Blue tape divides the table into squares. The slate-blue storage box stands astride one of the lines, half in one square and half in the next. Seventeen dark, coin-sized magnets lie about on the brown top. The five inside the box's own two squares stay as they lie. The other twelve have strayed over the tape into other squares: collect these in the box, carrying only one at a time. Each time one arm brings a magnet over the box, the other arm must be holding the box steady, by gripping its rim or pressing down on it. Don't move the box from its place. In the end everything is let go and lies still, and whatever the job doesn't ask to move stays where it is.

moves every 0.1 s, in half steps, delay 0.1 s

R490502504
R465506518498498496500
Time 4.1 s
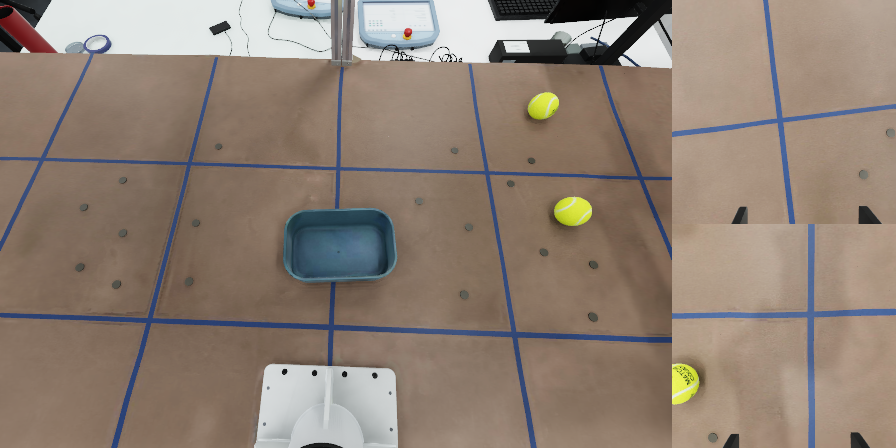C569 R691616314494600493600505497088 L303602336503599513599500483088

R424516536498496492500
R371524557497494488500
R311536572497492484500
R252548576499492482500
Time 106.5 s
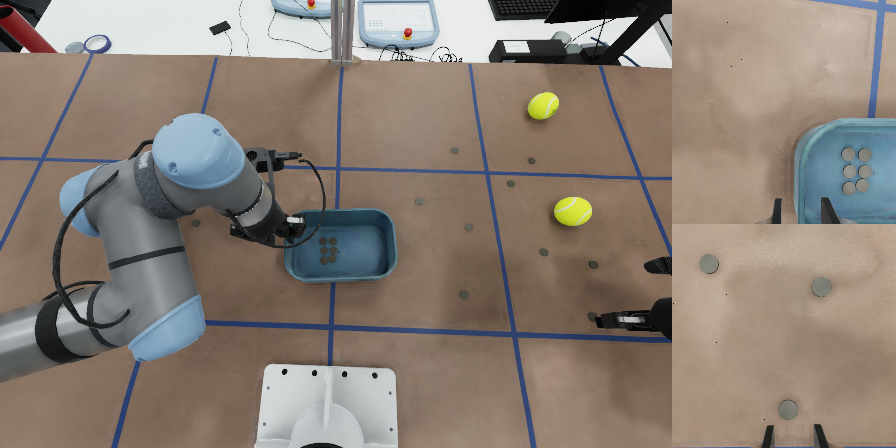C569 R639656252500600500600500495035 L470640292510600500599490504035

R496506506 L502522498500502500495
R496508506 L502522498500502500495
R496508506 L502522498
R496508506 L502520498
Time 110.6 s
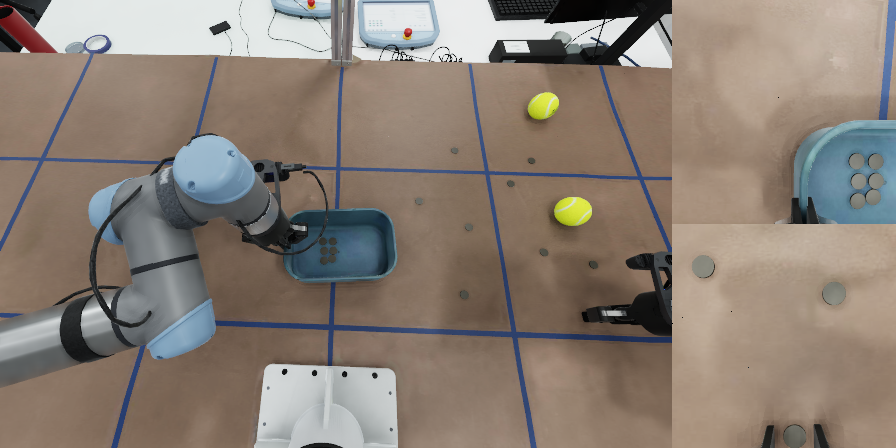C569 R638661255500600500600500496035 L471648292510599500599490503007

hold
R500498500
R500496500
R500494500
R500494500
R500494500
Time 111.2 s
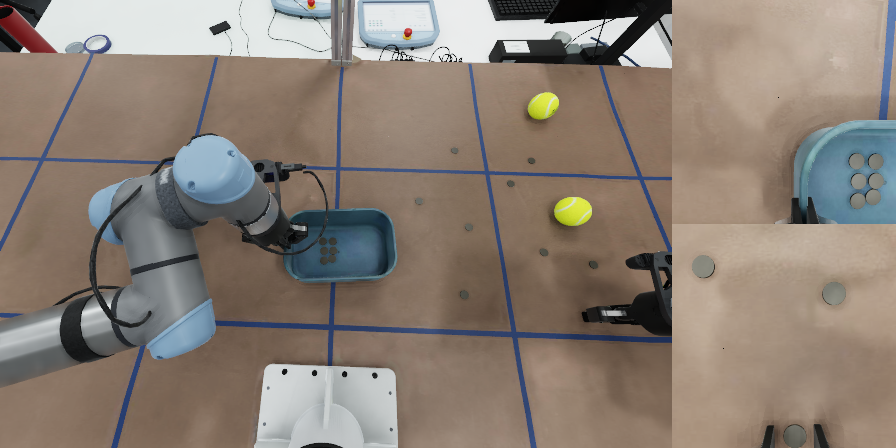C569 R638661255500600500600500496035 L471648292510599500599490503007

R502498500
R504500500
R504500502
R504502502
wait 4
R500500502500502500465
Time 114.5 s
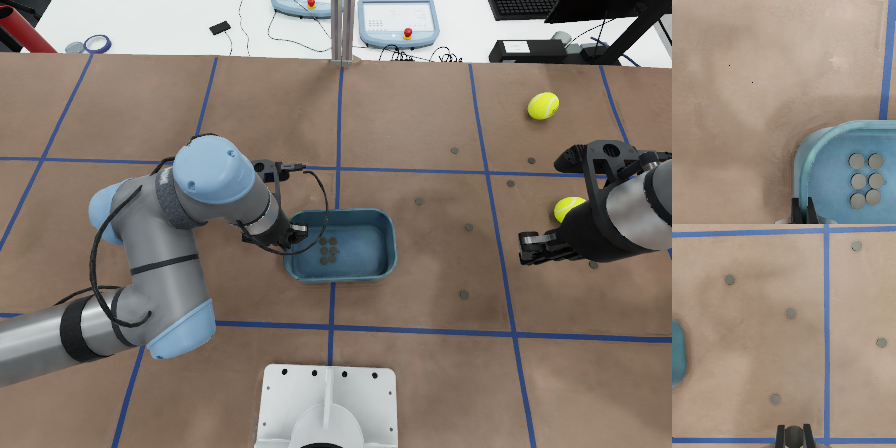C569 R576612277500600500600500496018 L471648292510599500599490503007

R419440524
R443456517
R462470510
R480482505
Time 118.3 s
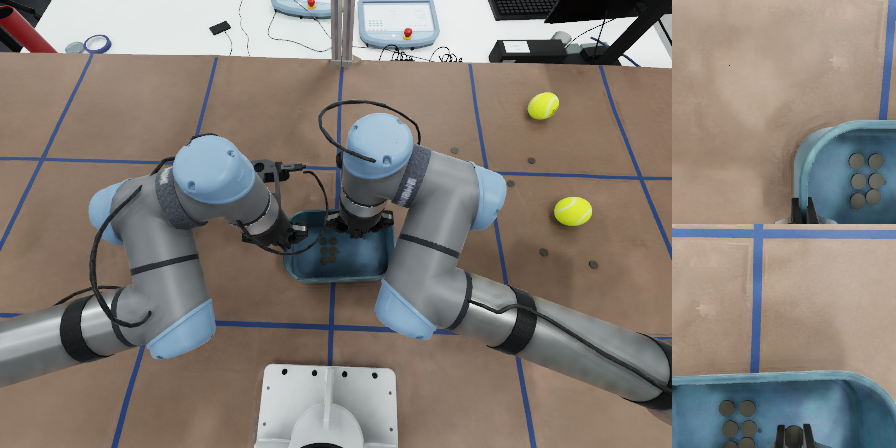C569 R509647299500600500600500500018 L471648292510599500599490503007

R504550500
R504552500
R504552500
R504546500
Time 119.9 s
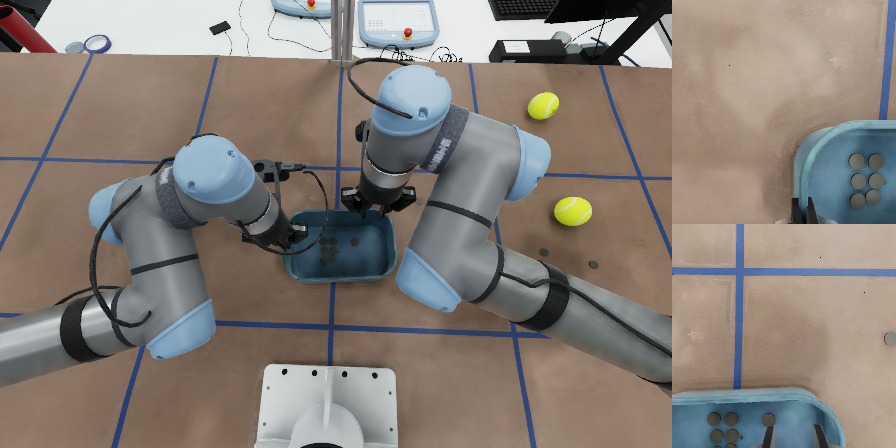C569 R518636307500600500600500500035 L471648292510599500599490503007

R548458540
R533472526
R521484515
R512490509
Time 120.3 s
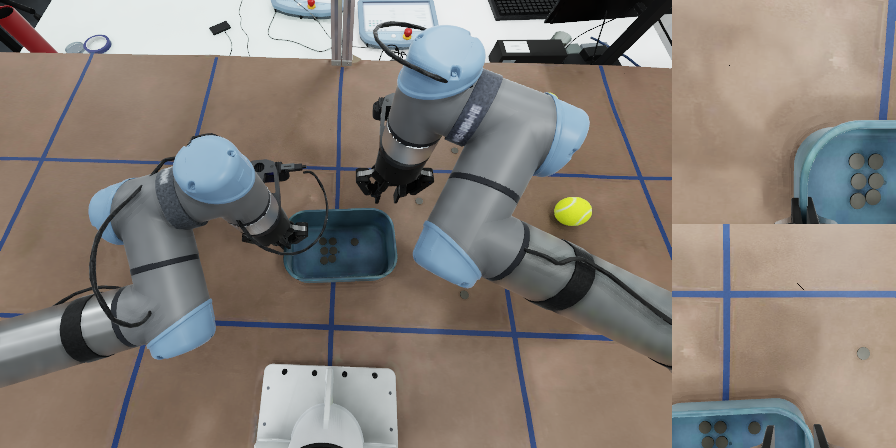C569 R524630312500600500600500499035 L471648292510599500599490503007

R508494506
R504498504
hold
hold
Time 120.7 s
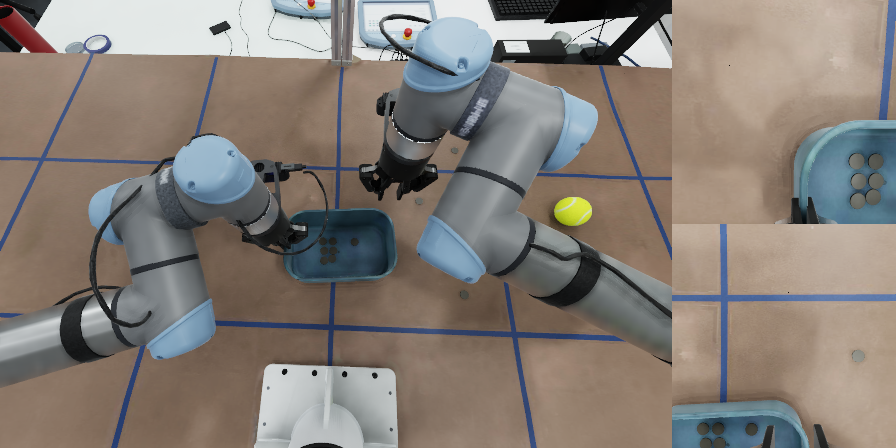C569 R525629313500600500600500498035 L471648292510599500599490503007

hold
R507510512
R528530547500502500500
R563560595
R610592649500504498500
R660616694
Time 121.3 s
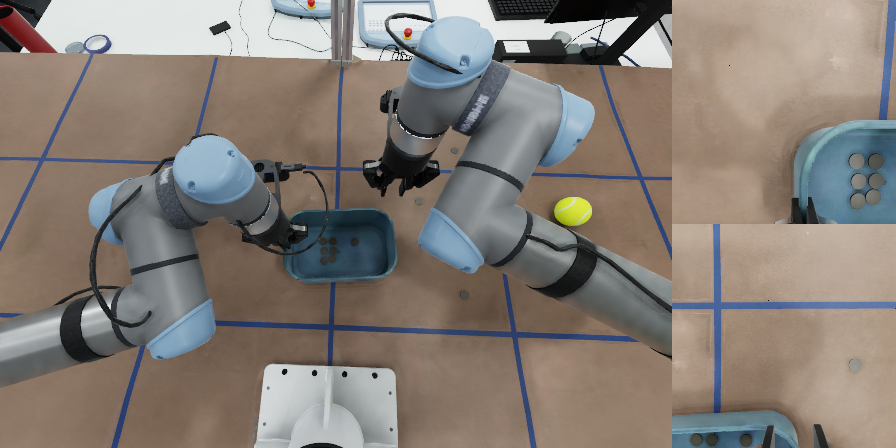C569 R529632318500600500600500498035 L471648292510599500599490503007

R638596661
R675600673
R705598672500504500500
R669576636
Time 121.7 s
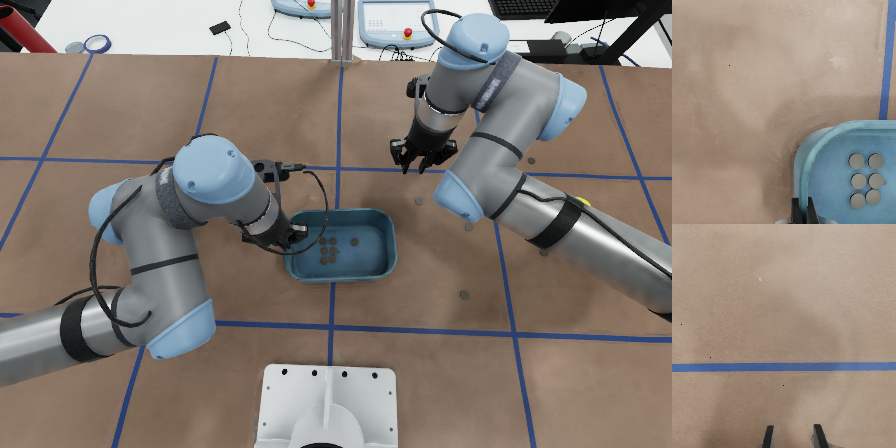C569 R546645339501600500600499497035 L471648292510599500599490503007

R687572631
R680562613
R657550590
R613534562
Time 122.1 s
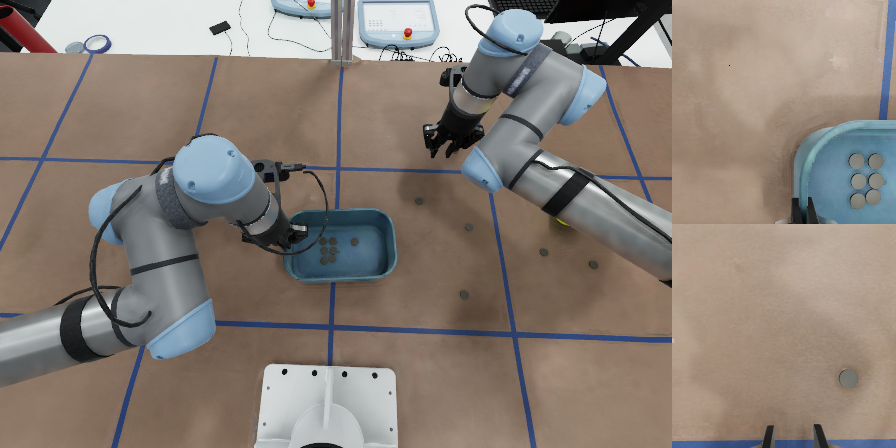C569 R568654356500600500600500496035 L471648292510599500599490503007

R572520536
R539510518
R518506509
R508504504
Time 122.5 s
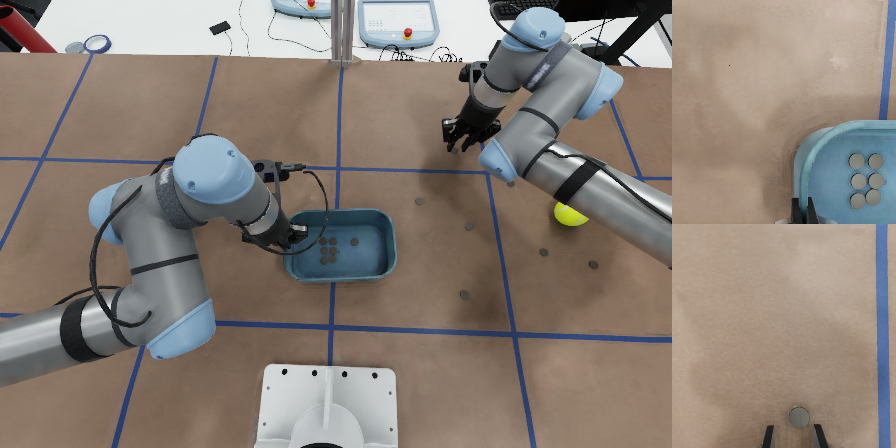C569 R579657362500600500600500495035 L471648292510599500599490503007

R504502502
hold
hold
hold
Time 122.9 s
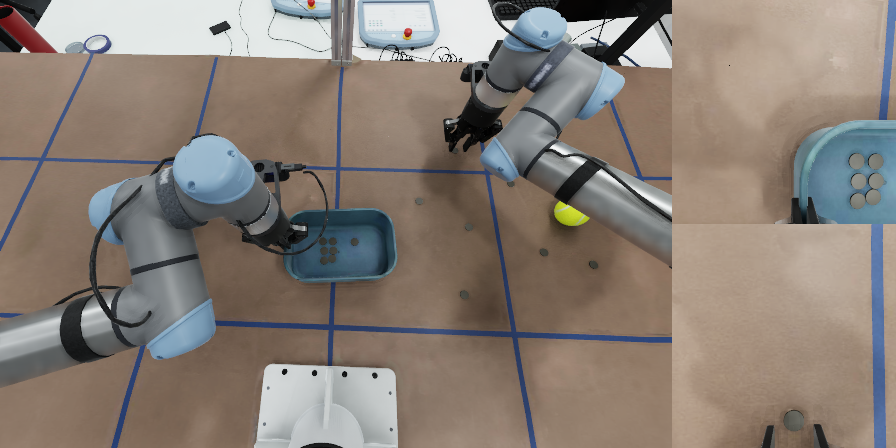C569 R580657362500600500600500495035 L471648292510599500599490503007

hold
R498502500
R498504502
R498506502
R498506502
R498506502
R498508502
R498508502
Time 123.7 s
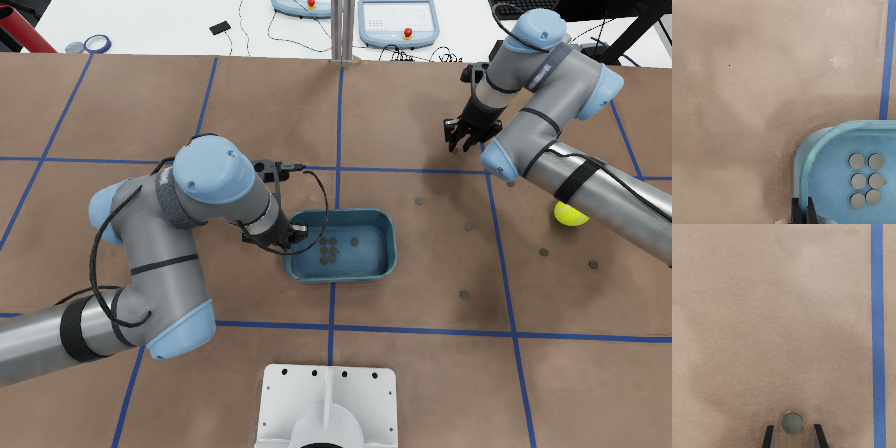C569 R580658362500600500600500495035 L471648292510599500599490503007

R498508502
R496508502
R496508502
R496508502
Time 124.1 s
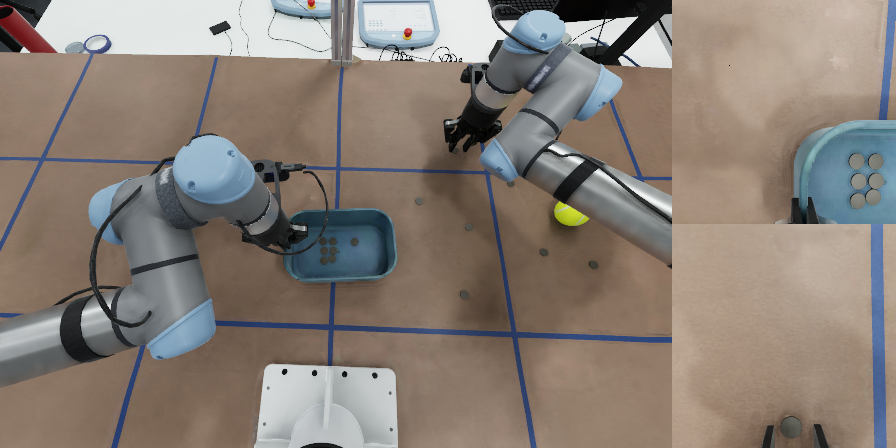C569 R580659363500600500600500495035 L471648292510599500599490503007

R496510502
R496510502
R496508500
R496508500
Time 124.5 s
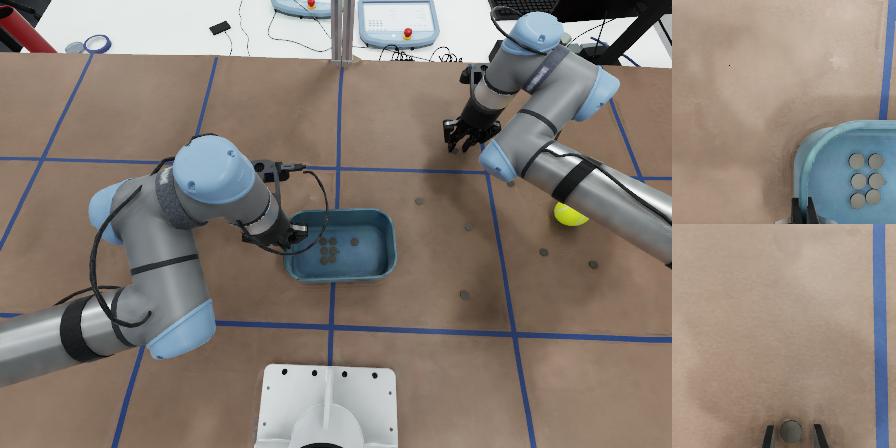C569 R581660363500600500600500495035 L471648292510599500599490503007

R496506498
R496508498
R496508498
R496508498
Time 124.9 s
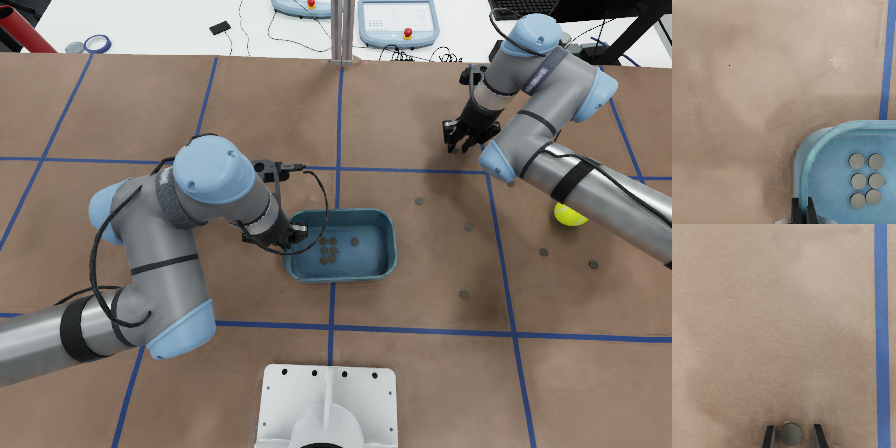C569 R581660363500600500600500495035 L471648292510599500599490503007

R496508498
R496508498
R496508498
R500500500
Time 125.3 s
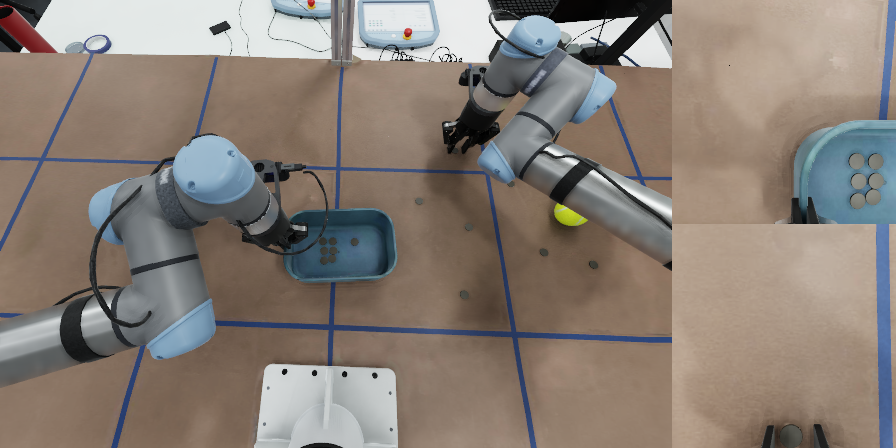C569 R580661363500600500600500495035 L471648292510599500599490503007

R500500500
R502498500
R502496498
R502494498
R500494500
R500494500
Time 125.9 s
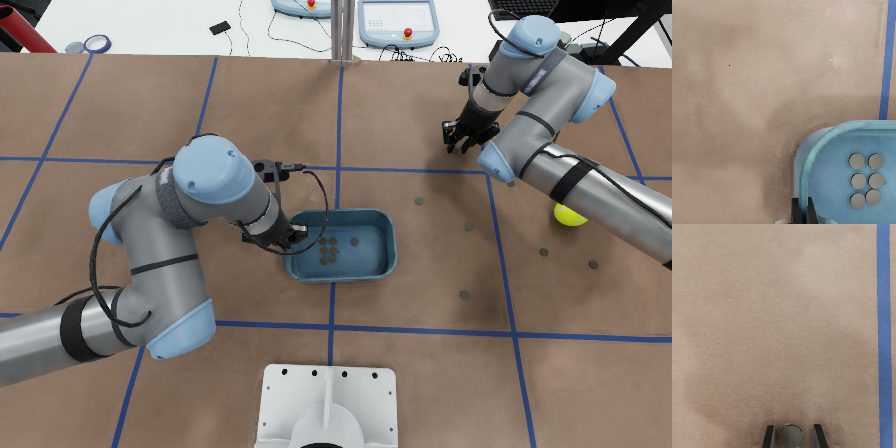C569 R580661363500600500600500495035 L471648292510599500599490503007

R500498500
R498500502
R496502502
R496502502
R496502502
R496500502
hold
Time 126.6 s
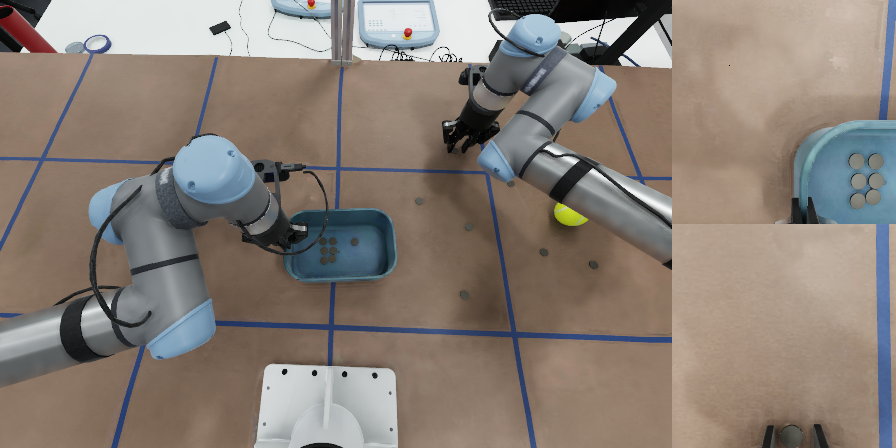C569 R580661364500600500600499495035 L471648292510599500599490503007

hold
R498500500500500502465
R498500502500502502465
R498500502500502500465
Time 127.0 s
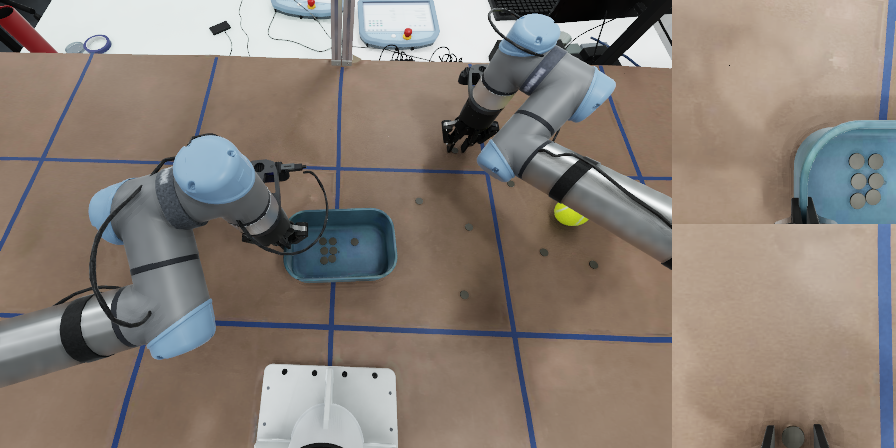C569 R580661364500600500600500495035 L471648292510599500599490503007

R500500502
R494468494500500500478
R487436485500500500483
R460410454500498500483
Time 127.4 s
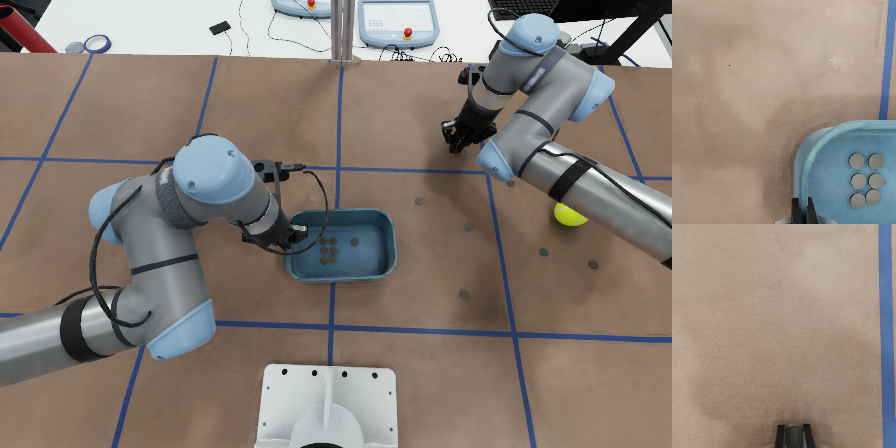C569 R579660364500600500600500495018 L471648292510599500599490503007

R438396425500498500483
R417390402
R402390385
R421416406
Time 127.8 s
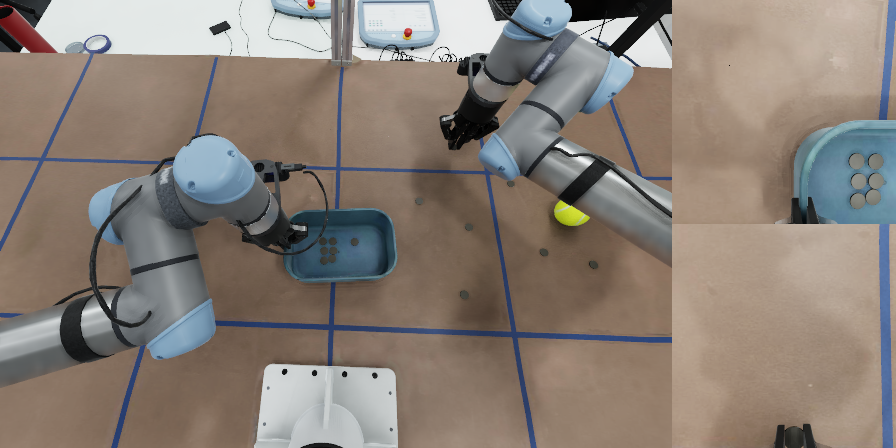C569 R573648357500600500600500495018 L471648292510599500599490503007

R419416402
R415414398
R406406389
R398398381500498500490
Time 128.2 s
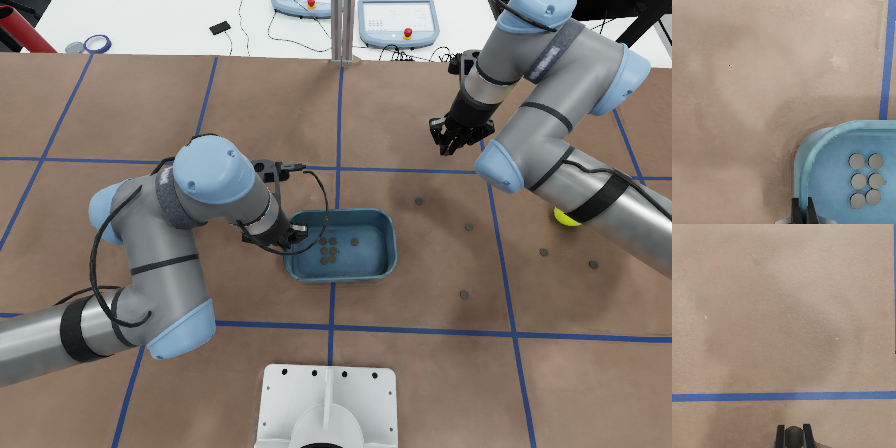C569 R562637345500600500600500496018 L471648292510599500599490503007

R421420406
R419418404
R415416400
R404406391500498500490
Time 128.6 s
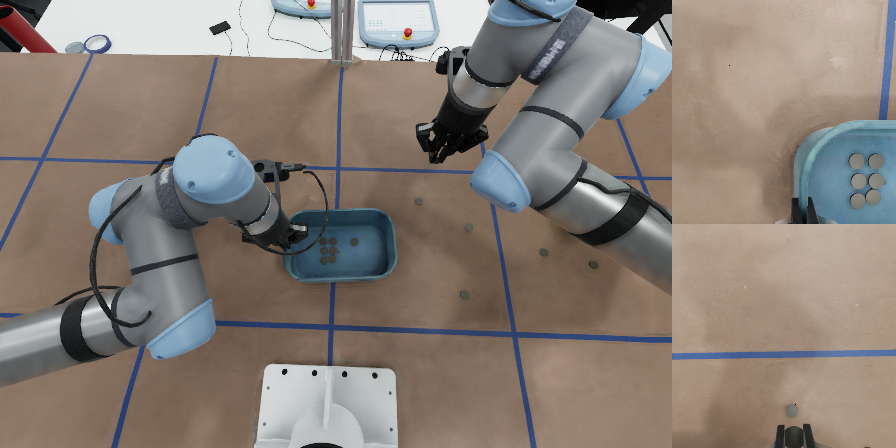C569 R551627333500600500600500496018 L471648292510599500599490503007

R422424412
R417418406
R430430417
R434434425500496500490
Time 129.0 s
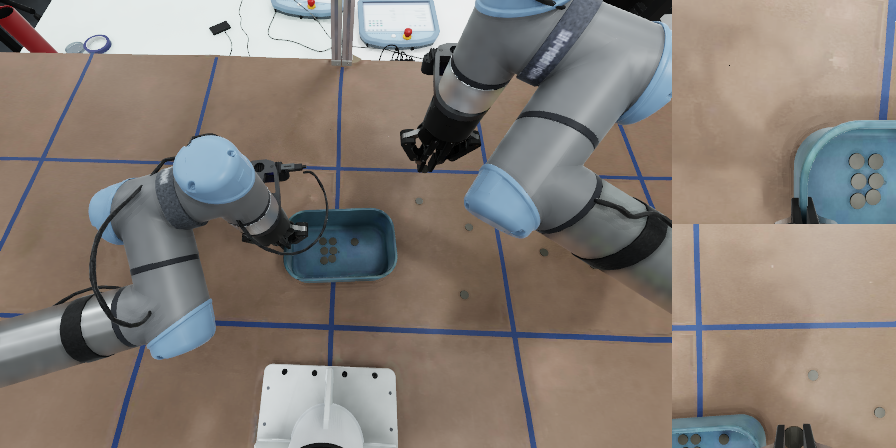C569 R540617322500600500600500497018 L471648292510599500599490503007

R453452444
R470468463
R483482479
R491490488
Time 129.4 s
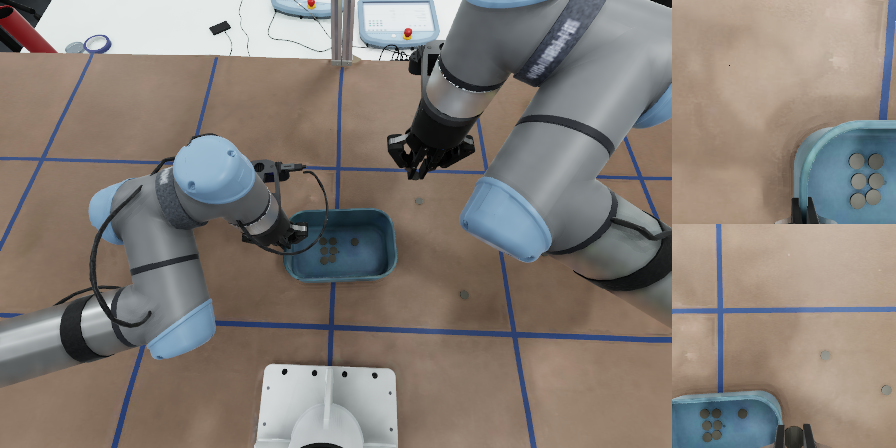C569 R534611315500600500600500498018 L471648292510599500599490503007

R496496494
R500498496
hold
hold
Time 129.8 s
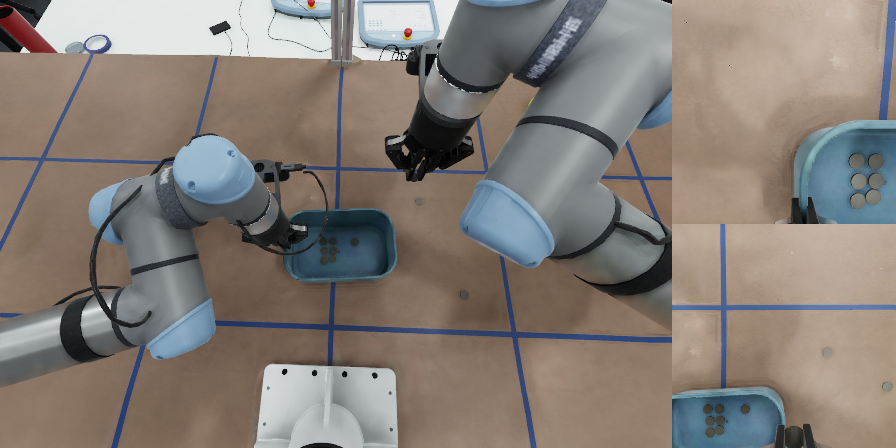C569 R533610313500600500600500498018 L471648292510599500599490503007

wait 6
R486524493
R448586465500500498490
R404666419500498498490
R365734369500496498490
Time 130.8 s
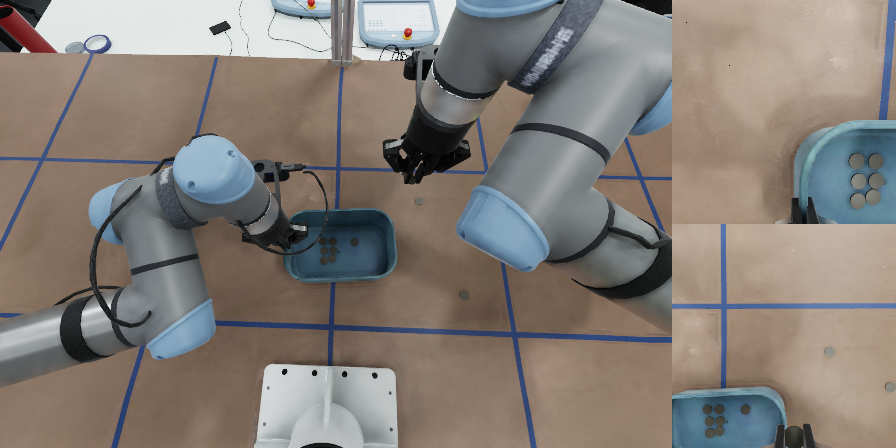C569 R531613312500600500600500498018 L471648292510599500599490503007

R384702382
R383708358
R406668373
R433622401
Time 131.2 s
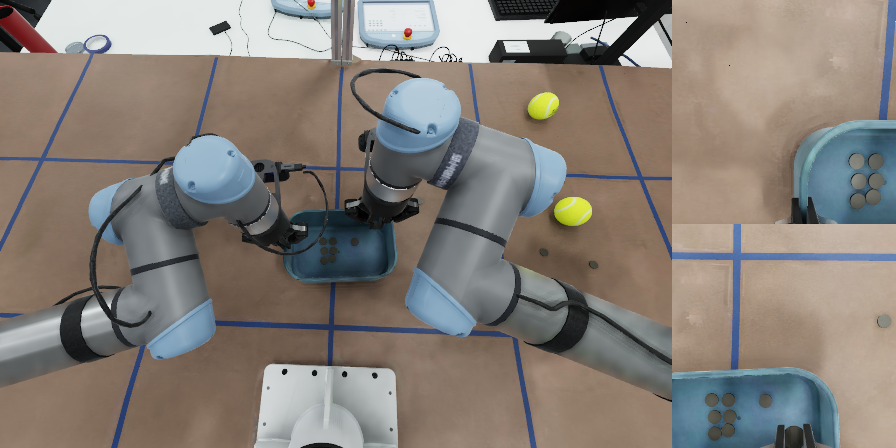C569 R517638298500600500600500500018 L471648292510599500599490503007

R457578434
R476542461
R489520481
R494510490
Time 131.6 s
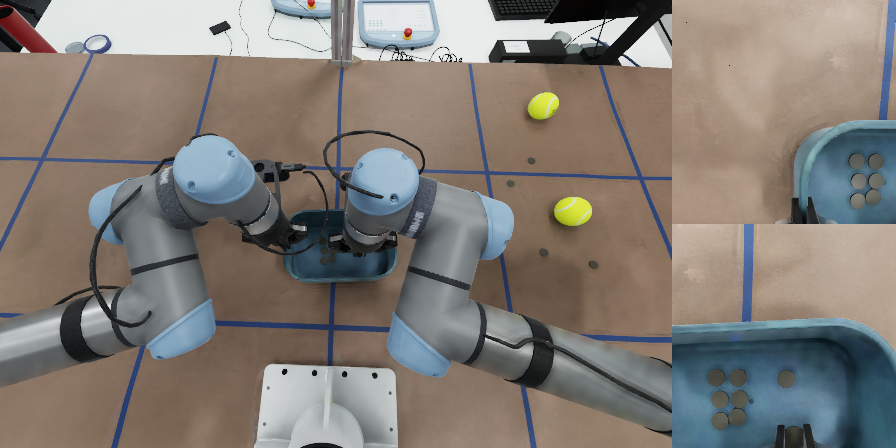C569 R511650289500600500600500500018 L471648292510599500599490503007

R498504494
R498502496
hold
hold
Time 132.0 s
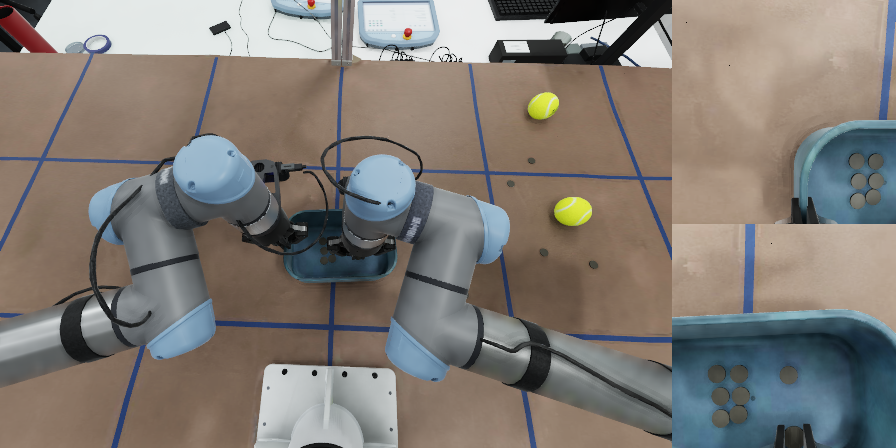C569 R510651288500600500600500500018 L471648292510599500599490503007

hold
R500510502
R500522502
R500534502
R500542502
R500540502
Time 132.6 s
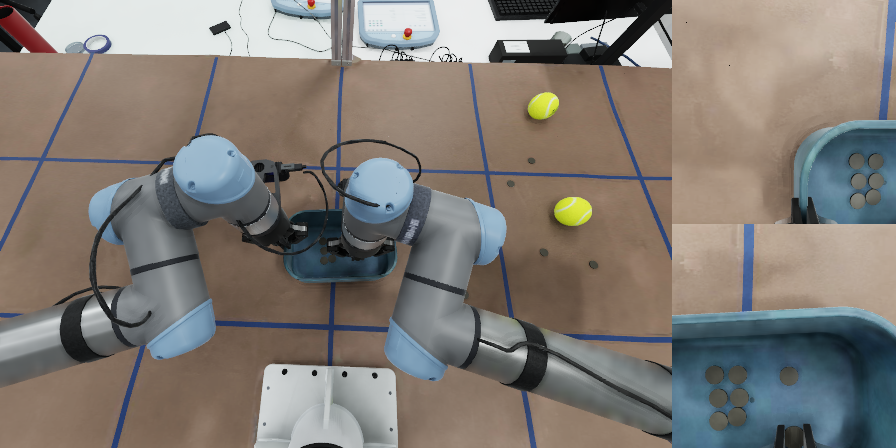C569 R510653288500600500600500500018 L471648292510599500599490503007

R502536500
R502524500500498502518
R502514500500498502518
R502474500500498500518
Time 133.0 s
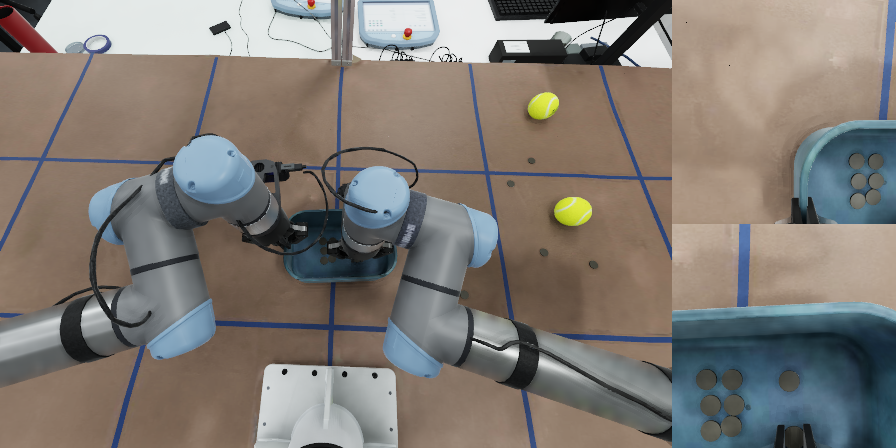C569 R510657288500600500600500500018 L471648292510599500599490503007

R502436502500498500518
R525392511500500500511
R545358524
R580354540500504500500
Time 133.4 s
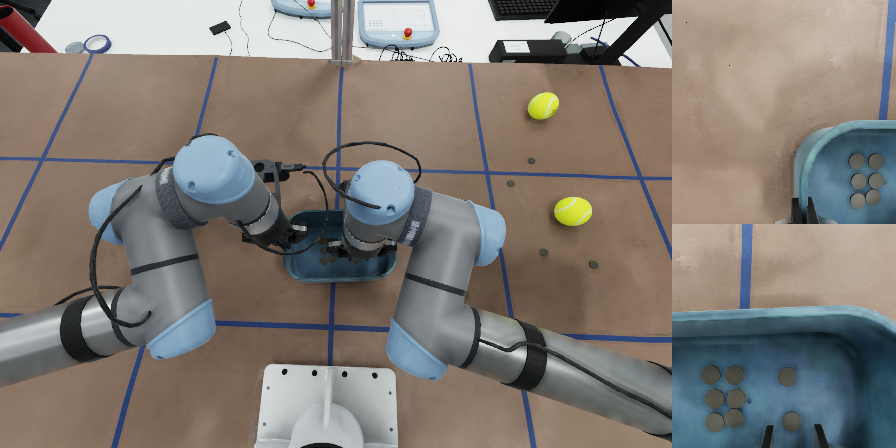C569 R511652288500600500600500501036 L471648292510599500599490503007

R611360553
R594398545
R586420542500504500500
R574436536
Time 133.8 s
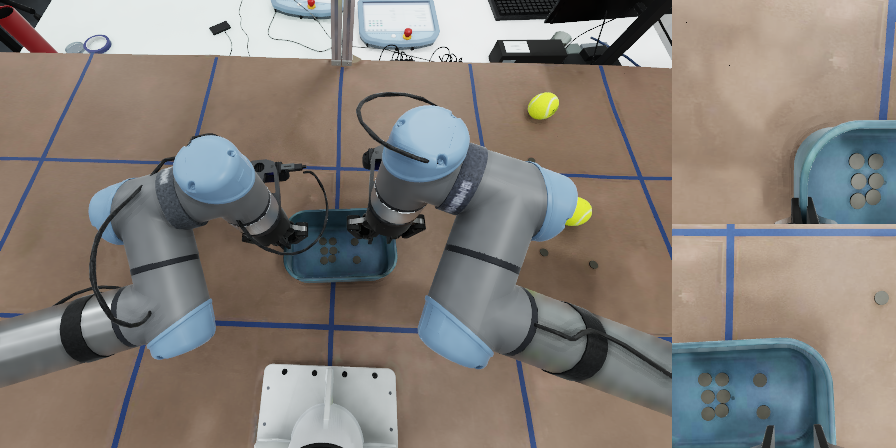C569 R521636293501600500600499499035 L471648292510599500599490503007

R553456525
R537470518
R521482511
R510488505
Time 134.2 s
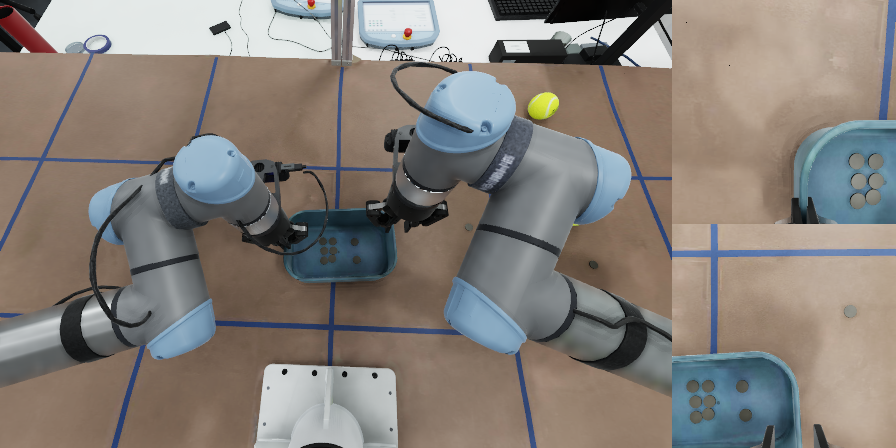C569 R528630296501600500600499498035 L471648292510599500599490503007

R506492504
R502496502
hold
hold
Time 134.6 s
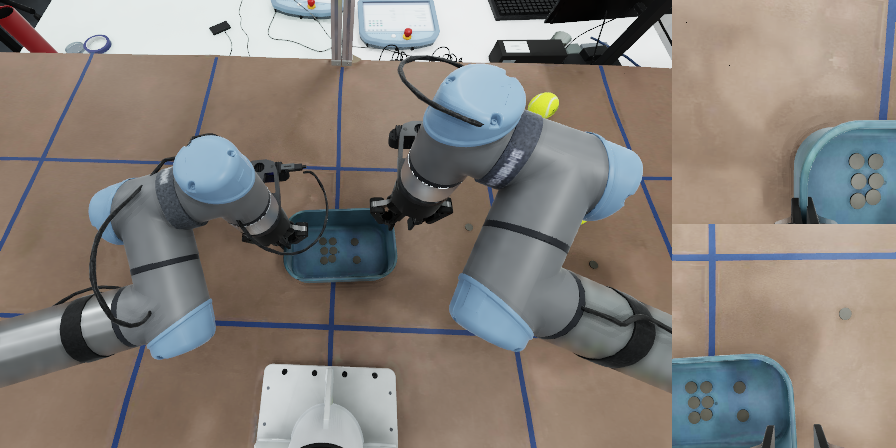C569 R529629297500600500600500498035 L471648292510599500599490503007

hold
R515512515
R561538555
R636572611500502498500
R727606665
R703592644
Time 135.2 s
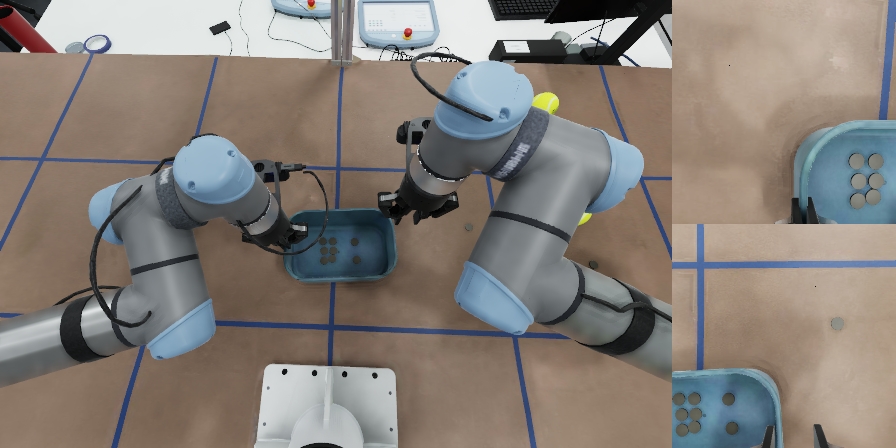C569 R536633303500600500600500498035 L471648292510599500599490503007

R659568606
R710574616500502498500
R779582626500504500500
R741568604
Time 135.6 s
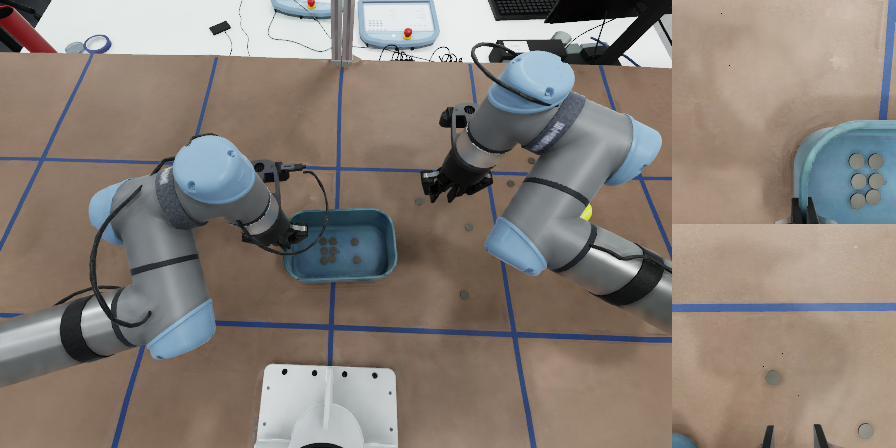C569 R561643320501600500600499497035 L471648292510599500599490503007

R781566596
R701544560
R707540550500504502500
R670530534
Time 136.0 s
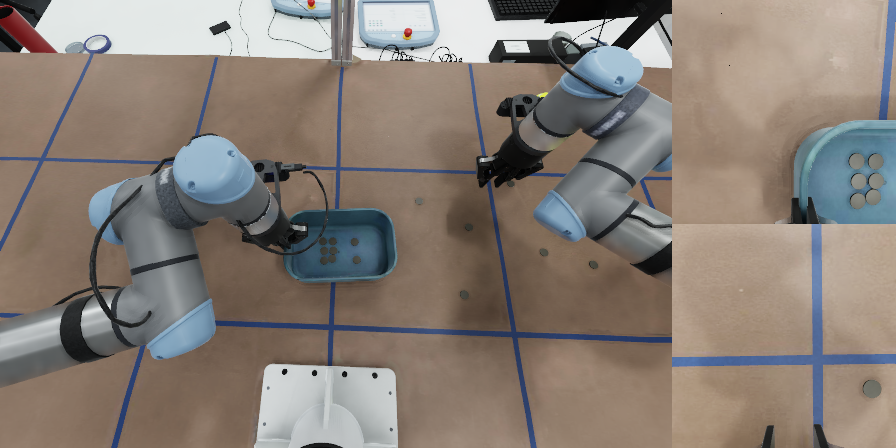C569 R594652333501600500600499496035 L471648292510599500599490503007

R617520520
R569512511
R526504503
hold
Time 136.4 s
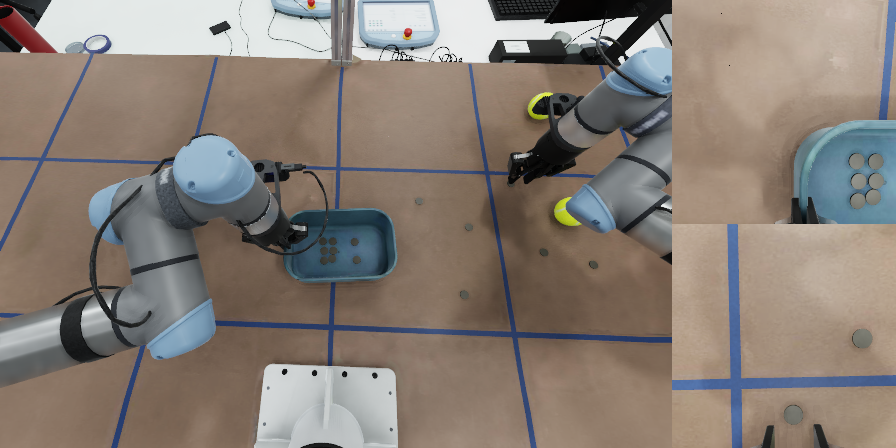C569 R613655336500600500600500495035 L471648292510599500599490503007

R486500499
R480498497
R480498497
R480498497
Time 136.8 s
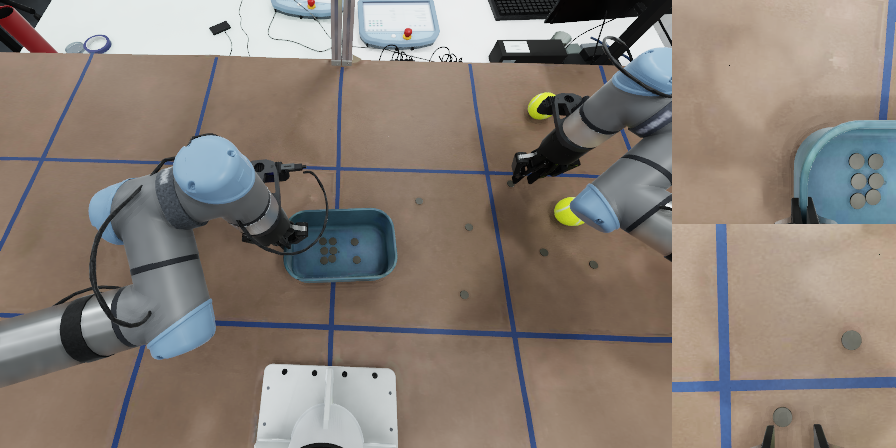C569 R615655336500600500600500494035 L471648292510599500599490503007

R482498499
R488498501
R496500500
hold
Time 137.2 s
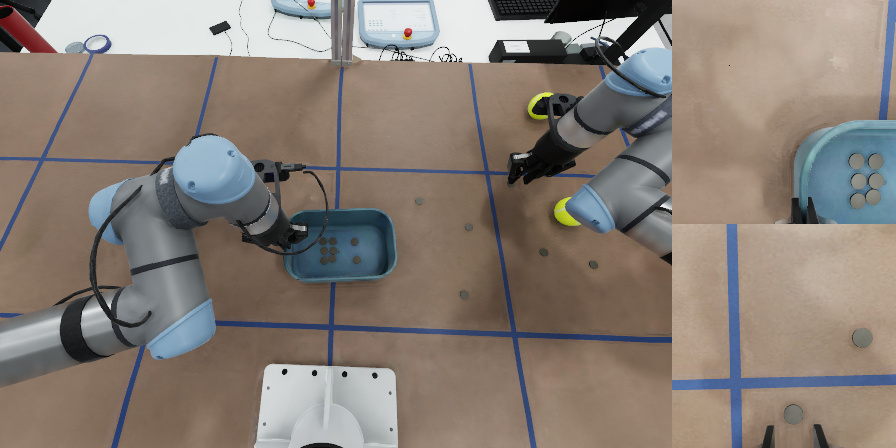C569 R612655336500600500600500495035 L471648292510599500599490503007

R504500500
R506500500
R506500500
R506500500
R506500500
R504500502
hold
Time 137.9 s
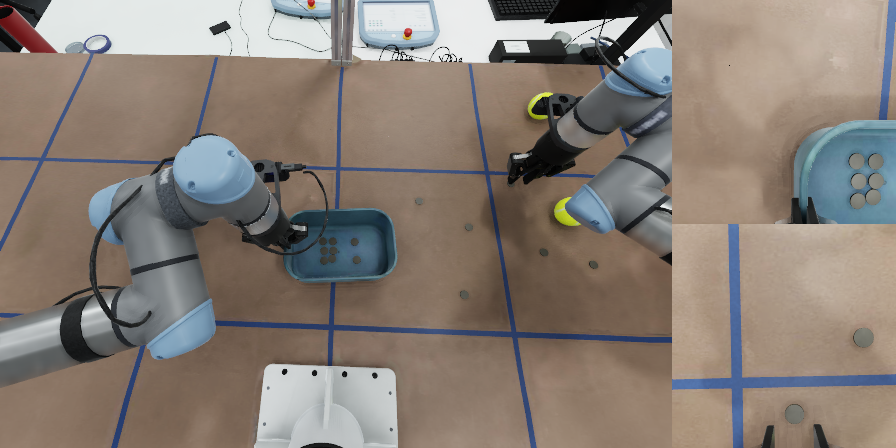C569 R612655336500600500600500495035 L471648292510599500599490503007

hold
hold
hold
hold
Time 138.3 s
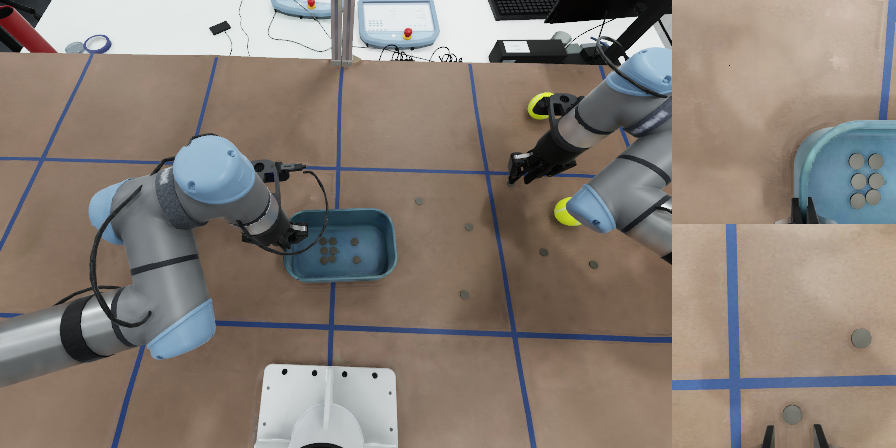C569 R612655336500600500600500495035 L471648292510599500599490503007

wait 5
R500512502
R500524504
R500536506
R498536506
R498534506
R500528504
